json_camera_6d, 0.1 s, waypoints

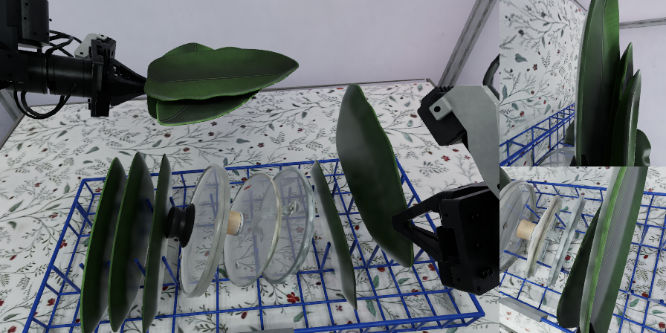R 153 56 305, -41 10 91, 90 -14 42, 2. L -168 -135 520, 86 -1 50, 37 -67 -65, 2. Camera 486, -3 -68 -73
{"right": {"position": [0.153, 0.056, 0.305], "rotation": [-0.171, -0.985, 0.028, 0.896, -0.144, 0.420], "gripper": 0.002}, "left": {"position": [-0.168, -0.135, 0.520], "rotation": [-0.343, -0.744, 0.573, 0.369, -0.668, -0.647], "gripper": 0.002}}

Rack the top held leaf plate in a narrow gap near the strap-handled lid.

{"right": {"position": [0.155, 0.097, 0.356], "rotation": [-0.159, -0.987, 0.029, 0.902, -0.133, 0.411], "gripper": 0.000}, "left": {"position": [-0.168, -0.136, 0.519], "rotation": [-0.345, -0.742, 0.574, 0.371, -0.670, -0.643], "gripper": 0.000}}
